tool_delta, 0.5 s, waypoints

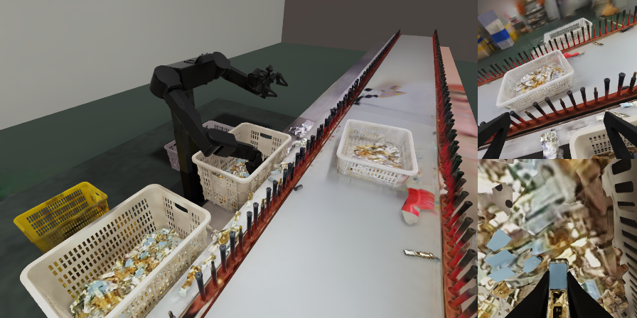R 88 899 1119, 1 100 1, 54 0 -84, 19. L 224 425 1278, 78 29 -55, -62 33 -71, 100. Base. Camera 980, 0 56 83, 100 0 0

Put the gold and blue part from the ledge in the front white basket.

R500505506500500500481 L500500500 B500500500
